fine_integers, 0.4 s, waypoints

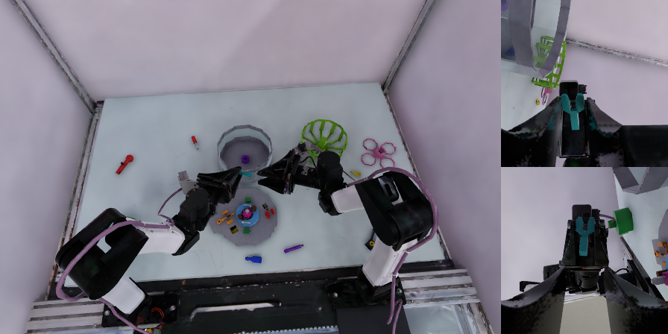R 315 -49 146, 38 92 -12, -24 -2 -97, 33. L 335 29 139, 89 -40 -20, 23 3 97, 22. Camera -91 5 923, 49 -2 -87, -7 -100 -1
31498,-4861,14606,-16126,5015,-1372,3308,33455,2902,13877,14726,10849,7313,2153

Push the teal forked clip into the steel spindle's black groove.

32154,-3284,14464,-16580,5042,-1357,3294,33458,2900,13884,14725,10848,7314,893
